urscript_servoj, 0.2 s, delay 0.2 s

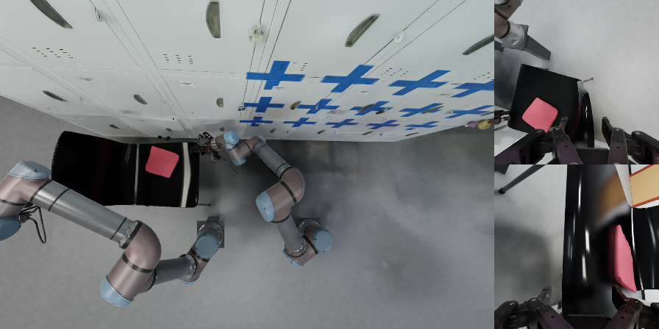R joints 122 -35 79 -154 -44 37, 492 393 0, -18 73 -65, 1 67 75, 88. L joints 145 -64 46 -63 -95 45, 264 870 395, 0 -19 -98, -20 96 -18, 53. Camera 301 202 1327, 9 -9 -99, -1 -100 9
servoj([2.1320, -0.6074, 1.3825, -2.6847, -0.7647, 0.6425]) # right
rq_move(0) # right
servoj([2.5371, -1.1113, 0.8010, -1.1007, -1.6644, 0.7811]) # left
rq_move(100) # left

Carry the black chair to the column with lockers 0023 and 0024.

servoj([2.1003, -0.6581, 1.4249, -2.6428, -0.7474, 0.5915]) # right
rq_move(1) # right
servoj([2.5463, -1.0556, 0.6343, -0.9898, -1.6650, 0.7857]) # left
rq_move(26) # left
